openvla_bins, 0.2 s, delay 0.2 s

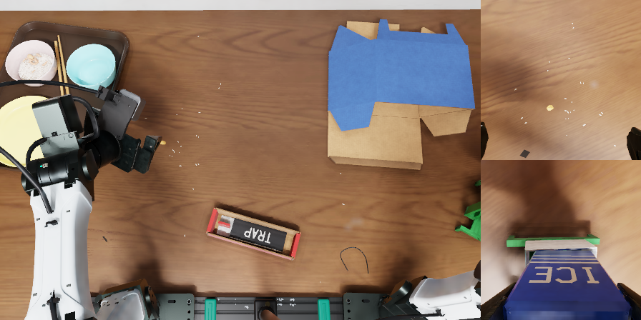R 570 49 815, 30 25 92, 84 39 -38, 60. L -195 -55 772, 35 -34 88, 88 45 -17, 90. Camera 908, -1 -33 -94

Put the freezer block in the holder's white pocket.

127 137 137 125 119 132 131 128 128 128 128 128 128 255
